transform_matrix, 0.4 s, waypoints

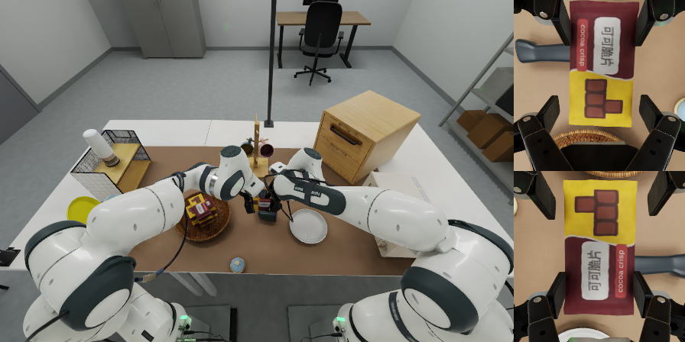R 415 -22 158, -2 42 -91, 100 3 -1, 66. L 414 48 161, 3 -18 -98, -100 -5 -2, 87. Camera -81 17 964, 65 1 -76, 1 -100 -1
right matrix: -0.025 0.999 -0.025 0.415 0.909 0.033 0.416 -0.022 0.417 -0.012 -0.909 0.158; gripper: 0.066
left matrix: 0.050 -0.998 0.026 0.414 -0.983 -0.054 -0.176 0.048 0.177 -0.017 -0.984 0.161; gripper: 0.087

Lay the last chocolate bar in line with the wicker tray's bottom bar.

right matrix: -0.027 0.999 -0.023 0.415 0.910 0.034 0.414 -0.022 0.414 -0.009 -0.910 0.158; gripper: 0.026
left matrix: 0.020 -1.000 0.006 0.411 -0.979 -0.021 -0.203 0.041 0.203 -0.001 -0.979 0.161; gripper: 0.088
